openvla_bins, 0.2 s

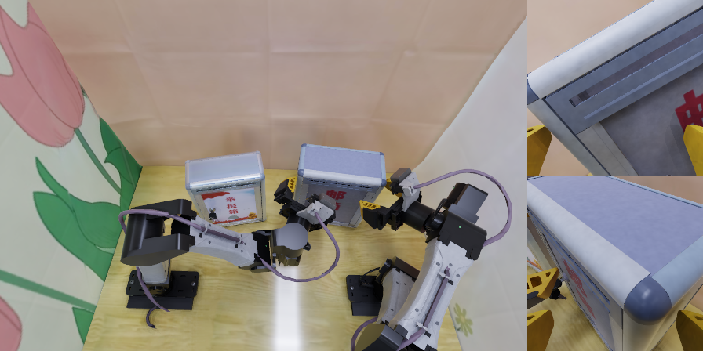R 274 46 709, -60 -40 69, 76 -55 35, 82. L 118 39 740, 35 -80 49, 84 50 21, 94. Camera 873, -2 -53 -85

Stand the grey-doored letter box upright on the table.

128 128 128 129 128 128 221 126 128 128 128 128 127 255
